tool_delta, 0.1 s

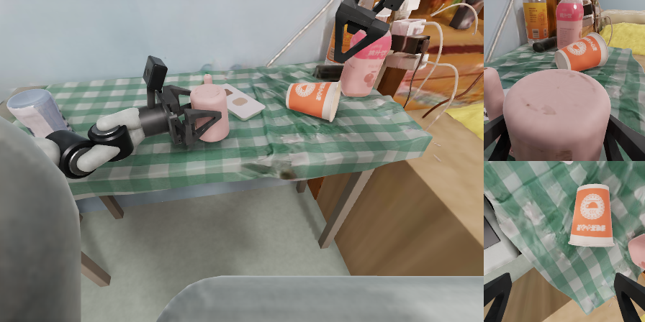R 170 141 405, -14 96 24, 44 -16 89, 89. L -70 274 419, 88 5 48, 48 0 -88, 72. Base. Camera 345, 0 72 69, 100 0 0

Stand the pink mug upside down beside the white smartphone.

R500500500500500500500 L498499499500500500494
